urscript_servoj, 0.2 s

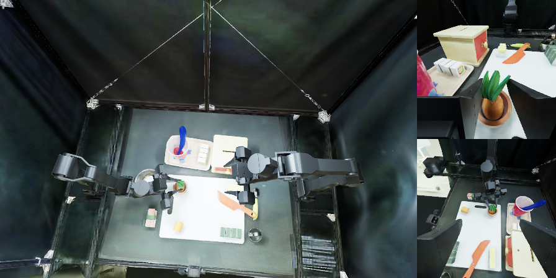R joints 0 75 88 -54 1 0, -18 -103 337, -2 76 -65, 100 5 2, 86. L joints -4 92 18 54 -21 -5, 11 86 86, 24 -91 -33, -97 -24 -5, 31. Camera -236 -38 1235, 37 0 -93, 3 -100 1
servoj([-0.0002, 1.3016, 1.5350, -0.9377, 0.0206, -0.0045]) # right
rq_move(1) # right
servoj([-0.0644, 1.6134, 0.3137, 0.9343, -0.3724, -0.0911]) # left
rq_move(164) # left

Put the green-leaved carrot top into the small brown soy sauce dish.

rq_move(0) # right
servoj([-0.0646, 1.6156, 0.3126, 0.9393, -0.3723, -0.0912]) # left
rq_move(82) # left
